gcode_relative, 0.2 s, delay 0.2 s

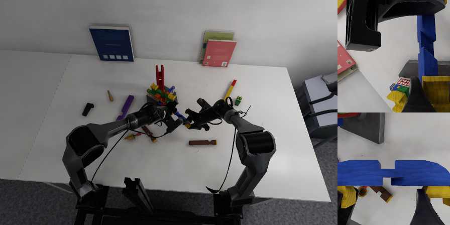R 330 -111 76, 6 58 -81, -33 -76 -56, 32. L 365 -26 129, 55 -36 -76, -42 67 -62, 40. Camera -125 -22 948, 51 1 -86, 5 -100 2

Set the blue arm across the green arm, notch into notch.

T1 G91 G1 X0.0 Y0.0 Z0.0 A0.0 B0.0 C0.0 S0.0
T2 G91 G1 X-0.6 Y0.1 Z-0.1 A0.1 B0.1 C0.2 S35.2
